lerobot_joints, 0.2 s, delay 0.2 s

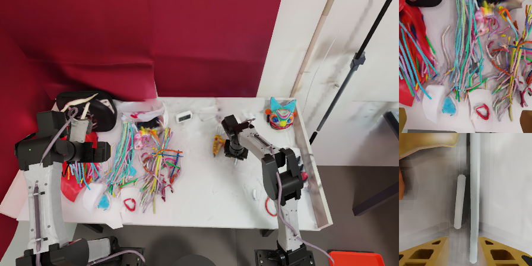R joints 22 126 98 -55 5 37, 420 -153 26, 14 -3 -99, -26 -97 -1, 23. L joints 13 77 99 -84 7 10, 276 355 309, 49 -1 -87, 1 -100 2, 94. Camera -107 -26 981, 56 3 -83, 2 -100 -2
{"right_j1.pos": 22.4, "right_j2.pos": 126.0, "right_j3.pos": 97.6, "right_j4.pos": -54.9, "right_j5.pos": 5.4, "right_j6.pos": 37.2, "right_grip.pos": 24, "left_j1.pos": 13.0, "left_j2.pos": 76.8, "left_j3.pos": 98.9, "left_j4.pos": -83.6, "left_j5.pos": 7.2, "left_j6.pos": 10.3, "left_grip.pos": 100}

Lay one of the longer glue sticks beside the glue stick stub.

{"right_j1.pos": 21.9, "right_j2.pos": 126.3, "right_j3.pos": 94.9, "right_j4.pos": -53.3, "right_j5.pos": 5.1, "right_j6.pos": 36.7, "right_grip.pos": 24, "left_j1.pos": 13.0, "left_j2.pos": 76.8, "left_j3.pos": 98.9, "left_j4.pos": -83.6, "left_j5.pos": 7.2, "left_j6.pos": 10.3, "left_grip.pos": 100}
